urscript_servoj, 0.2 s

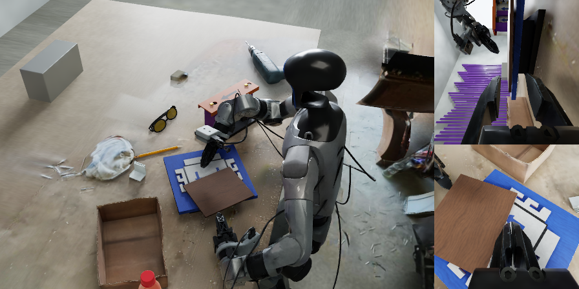R joints -54 -19 30 -18 14 78 45, 286 49 107, 19 68 -71, 96 -27 -1, 0. L joints 15 58 7 16 93 -63 68, 178 194 65, 55 -84 -1, -1 1 -100, 31. Camera -112 938 1047, 28 -70 -66, -93 -38 0
servoj([-0.9487, -0.3238, 0.5222, -0.3101, 0.2406, 1.3607, 0.7848]) # right
rq_move(255) # right
servoj([0.2617, 1.0044, 0.1219, 0.2805, 1.6293, -1.0920, 1.1863]) # left
rq_move(159) # left

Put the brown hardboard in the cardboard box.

servoj([-0.9469, -0.3263, 0.5247, -0.3023, 0.2490, 1.3473, 0.7948]) # right
rq_move(163) # left
